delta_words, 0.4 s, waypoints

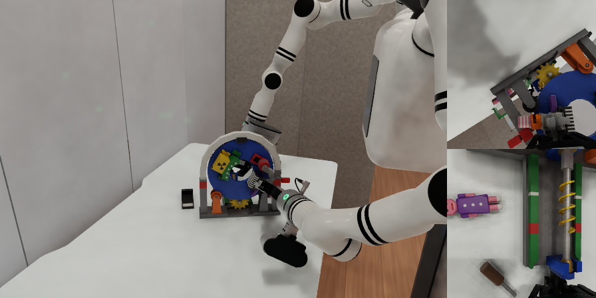R 31 497 1014, -34 94 -2, -94 -34 -7, 14. L 113 403 775, -19 21 96, -86 -51 -6, 11. Camera 515, 0 37 93, 100 0 0

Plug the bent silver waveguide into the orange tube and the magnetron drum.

R right 0 tipnear 1 open 12 L right 1 up 1 away 2 tipaway 0 open 12
